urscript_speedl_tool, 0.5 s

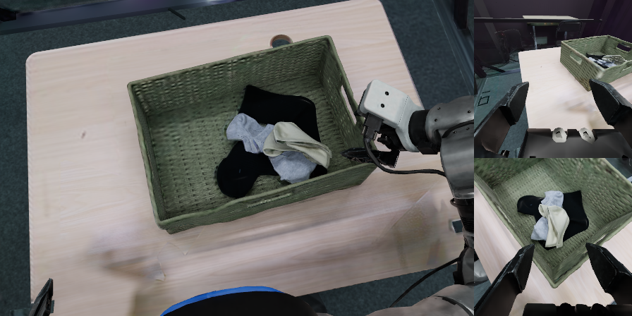R 183 576 250, -59 76 27, 40 -1 92, 67. L -292 553 26, 19 24 95, 98 -6 -18, 82. Camera 734, 0 94 34, 100 0 0

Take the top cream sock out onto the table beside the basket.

speedl(in_tool([0.011, 0.006, 0.021, 0.13, -0.16, -0.11]), a=5) # right
rq_move(50) # right
speedl(in_tool([0.000, 0.000, 0.000, 0.00, 0.00, 0.00]), a=5) # left
rq_move(0) # left
